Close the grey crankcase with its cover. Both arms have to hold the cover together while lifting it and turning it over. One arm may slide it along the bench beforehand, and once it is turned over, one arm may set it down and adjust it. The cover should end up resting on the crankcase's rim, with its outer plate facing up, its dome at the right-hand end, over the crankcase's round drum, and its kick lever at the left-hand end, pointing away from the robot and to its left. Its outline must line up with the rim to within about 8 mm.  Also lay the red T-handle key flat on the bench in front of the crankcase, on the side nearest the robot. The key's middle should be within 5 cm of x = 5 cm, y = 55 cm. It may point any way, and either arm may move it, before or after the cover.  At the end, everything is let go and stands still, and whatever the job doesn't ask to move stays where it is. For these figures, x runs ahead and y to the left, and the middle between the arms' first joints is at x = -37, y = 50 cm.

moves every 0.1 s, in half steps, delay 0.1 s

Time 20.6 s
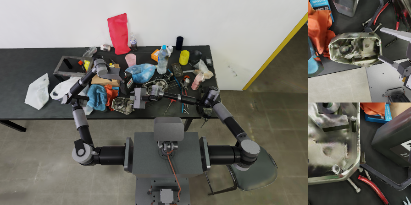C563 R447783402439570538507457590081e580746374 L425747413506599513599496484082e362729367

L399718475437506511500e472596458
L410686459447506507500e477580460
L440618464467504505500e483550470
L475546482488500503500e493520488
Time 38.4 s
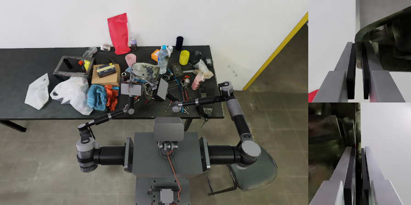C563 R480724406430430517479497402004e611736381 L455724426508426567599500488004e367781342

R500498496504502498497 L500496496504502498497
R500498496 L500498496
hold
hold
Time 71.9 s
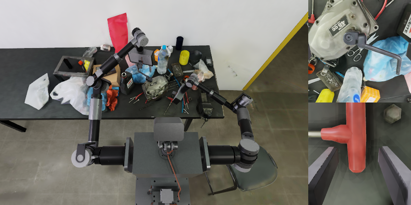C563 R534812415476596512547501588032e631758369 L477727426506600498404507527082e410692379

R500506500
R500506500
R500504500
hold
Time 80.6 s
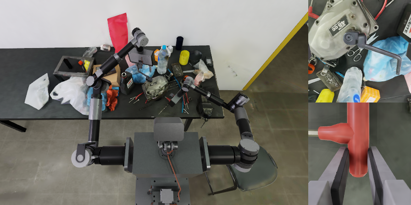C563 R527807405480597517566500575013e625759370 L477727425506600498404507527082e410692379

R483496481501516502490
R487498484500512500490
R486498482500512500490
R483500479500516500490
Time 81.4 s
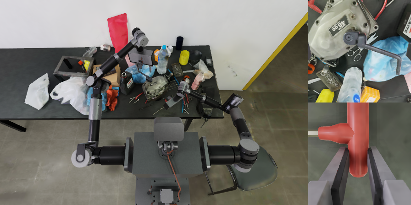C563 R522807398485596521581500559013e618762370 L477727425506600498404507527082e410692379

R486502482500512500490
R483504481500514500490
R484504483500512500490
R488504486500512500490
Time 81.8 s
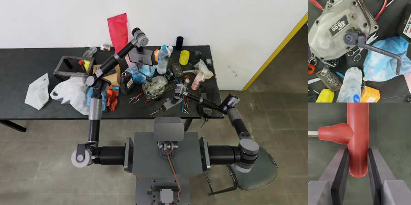C563 R519808395487597522586500551013e613764370 L477727425506600498404507527082e410692379

R488504486500512500490
R488504486501510502490
R490504487501508502490
R494506490500506500490
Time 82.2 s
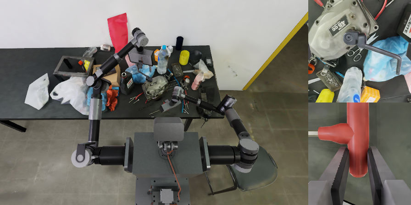C563 R517809392488596524590500543013e610766369 L477727425506600498404507527082e410692379

R492508490500506500490
R492508492
R493506494500504500490
R495504493500506500490
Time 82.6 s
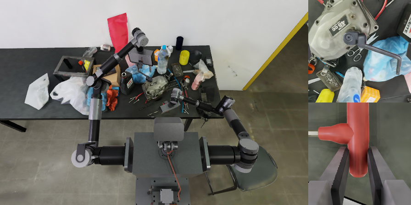C563 R515810391489596524592500540013e608767368 L477727425506600498404507527082e410692379

R495504493
R496504495498502501490
R499506498
R500506500
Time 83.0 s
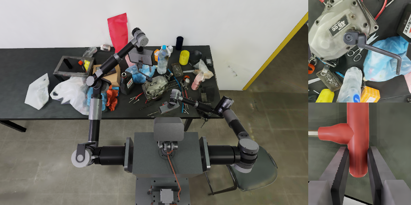C563 R515812389490597524592500538013e607768368 L477727425506600498404507527082e410692379

R499506498
R499504498
R500504500
R500504500
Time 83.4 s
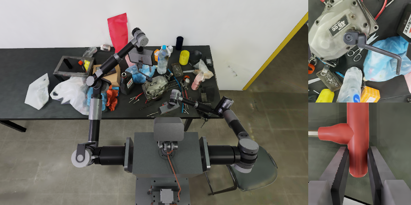C563 R514812389489597524592501538013e607768367 L477727425506600498404507527082e410692379

R500506500
R498506501
R499504498
R499504498
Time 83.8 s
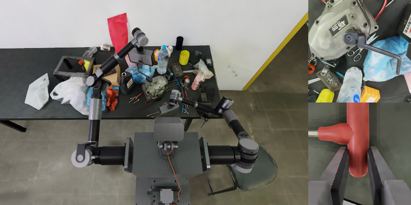C563 R514814389489597524592501538013e607769367 L477727425506600498404507527082e410692379

R500504500
R500504500
R500504500
R499504498
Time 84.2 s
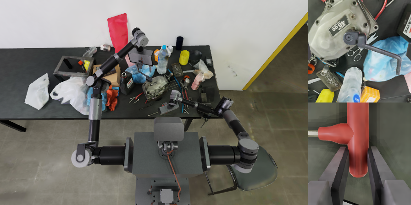C563 R514814389489597524592501538013e607769367 L477727426506600498404507527082e410692379

hold
hold
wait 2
R501500502500500500524
R500500500500500500524
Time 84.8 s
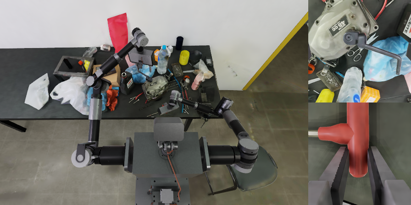C563 R514815389489597524592501538028e607769367 L477727426506600498404507527082e410692379

R500500500500500500508
hold
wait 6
R498472505e490488508
R495404513500504500500e475454528
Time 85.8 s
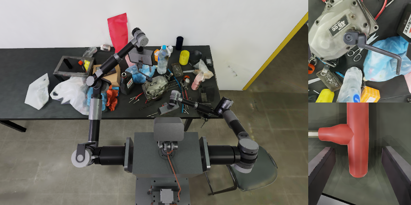C563 R515813389491597523593500538037e605765369 L477727426506600498404507527082e410692379

R492332516e456418546
R493296505e451400548
R499314492503498501500e454404541
R501378491e471434523
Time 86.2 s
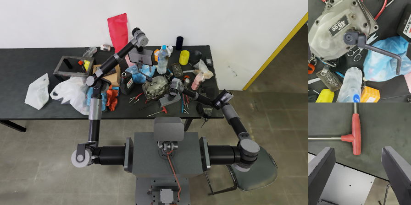C563 R515772390491597524593500537037e598751376 L477727426506600498404507527082e410692379

R497450497e489474509
R498490501
hold
hold
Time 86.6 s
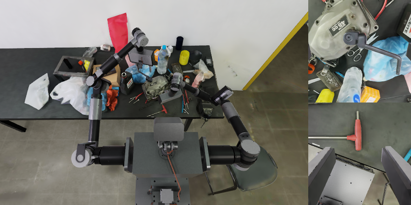C563 R514768389490596524593500537037e595746378 L477727426506600498404507527082e410692379

hold
hold
hold
hold
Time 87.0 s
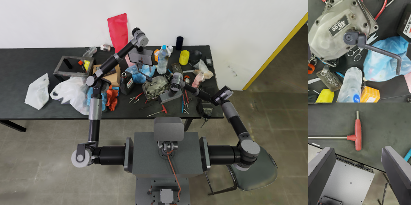C563 R514768389490596524593500537037e595746378 L477727426506600498404507527082e410692379

hold
hold
hold
hold
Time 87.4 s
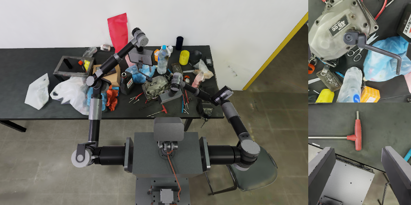C563 R514768389490596524593500537037e595746378 L477727426506600498404507527082e410692379

hold
hold
hold
hold
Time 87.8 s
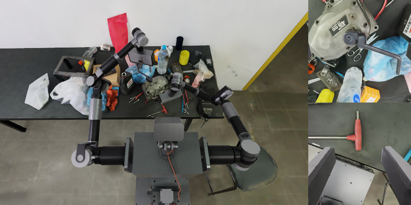C563 R514768389490596524593500537037e595746378 L477727426506600498404507527082e410692379

done
